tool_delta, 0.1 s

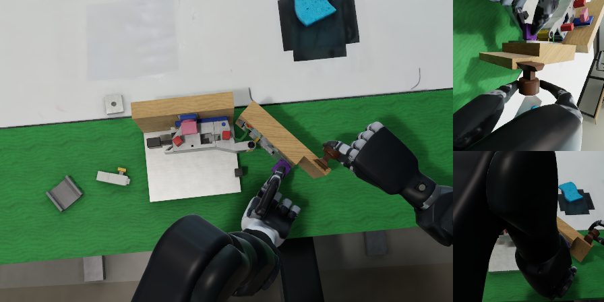R 177 1068 139, -64 66 39, -52 -74 42, 27, tips 6 95 172, 8 141 187, -6 94 121, -25 98 124, -43 98 120. L 95 1107 112, 39 4 92, -9 100 -1, 9, tips 5 120 161, 5 157 166, 14 113 108, 34 116 106, 51 119 104. Camera 1218, 0 99 13, 100 0 0

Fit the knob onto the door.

R498499499499501500473t500500500i500500500l500500500 L500500500500500500491t500499500i500500500
